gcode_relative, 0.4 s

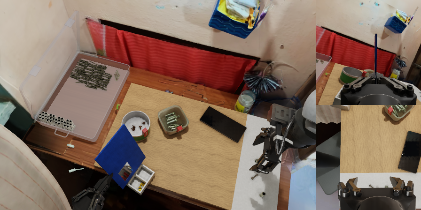R 288 -301 183, 9 15 -99, 84 -54 -1, 79. L 350 100 168, 65 -76 -1, -71 -61 34, 4. Camera 123 27 896, 49 -14 -86, -27 -96 0

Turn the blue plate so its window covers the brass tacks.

T1 G91 G1 X0.0 Y0.0 Z0.0 A0.0 B0.0 C0.0 S80.3
T2 G91 G1 X-0.6 Y-0.4 Z-0.4 A-14.9 B17.0 C-1.9 S0.0
